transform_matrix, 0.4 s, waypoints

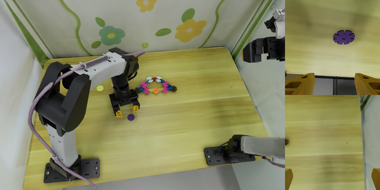R 270 -358 303, 45 -1 -89, 0 -100 1, 94. L 194 92 68, -48 -11 -87, 23 -97 0, 46. Camera -53 84 726, 44 -8 -90, -10 -99 5
right matrix: 0.893 0.003 0.450 0.270 0.007 -1.000 -0.007 -0.358 0.450 0.010 -0.893 0.303; gripper: 0.094
left matrix: 0.845 0.233 -0.481 0.194 0.204 -0.972 -0.112 0.092 -0.494 -0.003 -0.870 0.068; gripper: 0.046

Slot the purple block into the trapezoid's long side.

left matrix: 0.831 0.251 -0.497 0.194 0.222 -0.968 -0.118 0.079 -0.511 -0.012 -0.860 0.055
